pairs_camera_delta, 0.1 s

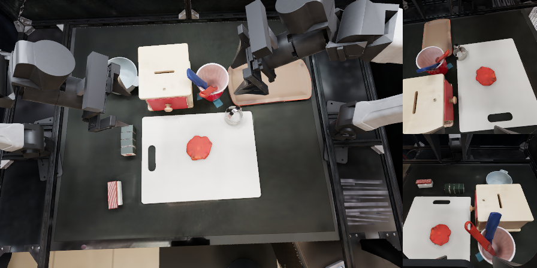R 85 -129 551, -80 20 56, -6 -96 26, 66. L -178 -57 546, 73 12 67, -3 99 -16, 71. Camera 735, -1 -24 -97

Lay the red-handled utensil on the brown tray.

R: position x=-9 y=+5 z=+25 rotation rx=-0.6 ry=-4.1 rz=-11.9 grip=-1 | L: position x=-26 y=+42 z=+28 rotation rx=+1.8 ry=-4.4 rz=+15.9 grip=-3
